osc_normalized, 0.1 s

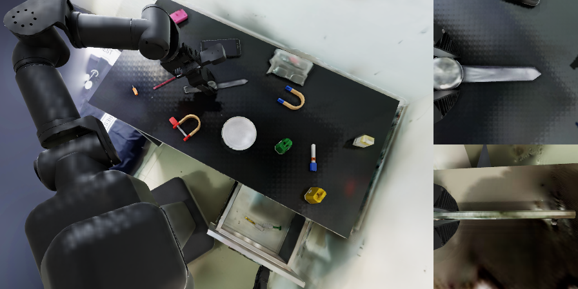R 250 -313 -127, 69 45 -57, 48 30 82, 10. L 414 384 13, 40 -15 -90, -34 -94 0, 43. Camera 228 19 808, 11 19 -98, 87 -49 0

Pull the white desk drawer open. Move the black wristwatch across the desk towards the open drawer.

[-0.064, -0.042, 0.002, 0.000, 0.000, 0.000, 1.00, 0.000, 0.000, 0.000, 0.000, 0.000, 0.000, 1.00]
